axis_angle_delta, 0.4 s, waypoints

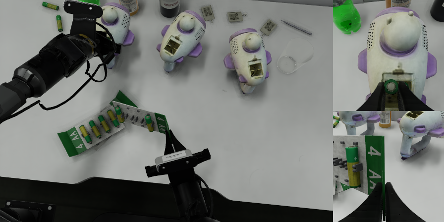R 233 -23 128, 87 37 -33, 39 -92 0, 1. L 451 177 148, 59 -3 -81, -6 -100 0, 12. Camera 101 -30 863, 25 3 -97, 12 -99 0

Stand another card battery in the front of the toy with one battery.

right position: -0.1 0.1 0.0; rotation: 0.43 -0.71 -0.55 0.5; gripper: 0.0
left rotation: 0.97 0.20 0.14 0.5; gripper: 2.7
